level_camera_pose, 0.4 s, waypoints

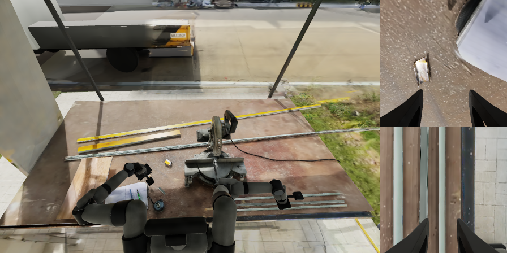R 562 1076 345, 48 88 1, 3 0 -100, 25. L -334 1092 541, -11 99 13, -75 0 -66, 43. Camera 1187, -1 73 68, 100 1 0
R641769336548588501503500400025 L417773385489599513425500434043

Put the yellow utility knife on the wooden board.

R640769336548588501504499400026 L420776392479595521429500430044
